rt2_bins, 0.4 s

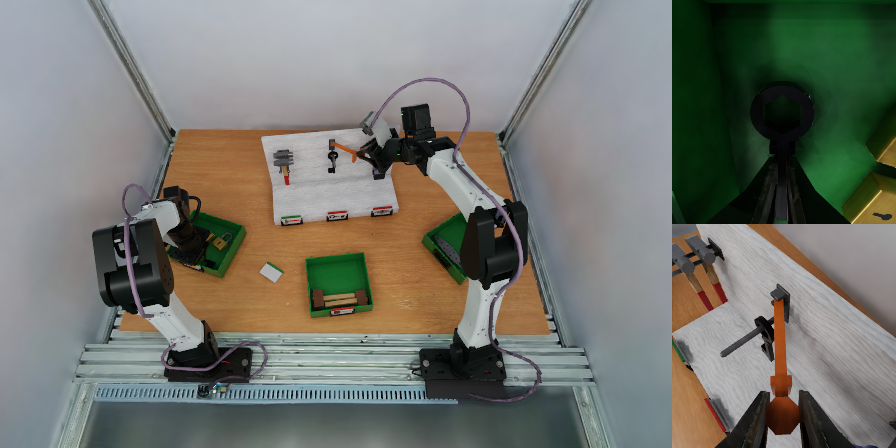R 490 -67 218, 45 69 -57, 83 -55 0, 18. L 274 375 22, 0 0 -100, 95 -33 0, 7. Camera -156 5 951, 50 0 -86, 0 -100 1

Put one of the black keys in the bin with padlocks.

0 128 128 128 128 128 128 205 128 128 150 129 130 128 194
